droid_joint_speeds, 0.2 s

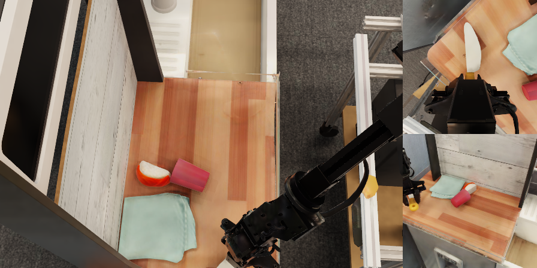R joints 37 30 20 2 40 -17, 263 202 46, 1 1 -100, 80 -60 0, 21. Camera 317 322 782, 4 -37 -93, -100 -10 0

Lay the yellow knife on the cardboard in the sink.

[-0.03, -0.01, 0.01, 0.00, -0.01, -0.01, 0.89]
